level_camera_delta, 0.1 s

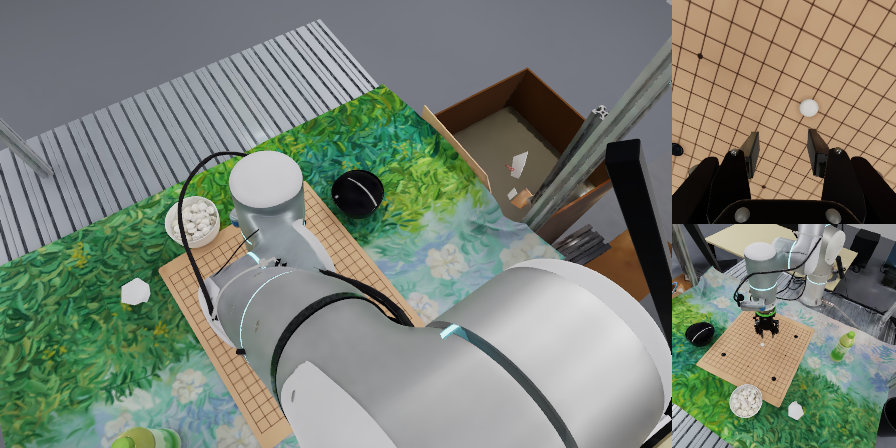R -117 923 286, -3 100 -8, 48 9 87, 44. Camera 996, 0 89 45, 100 0 0

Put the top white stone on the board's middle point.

R493459469501499500518
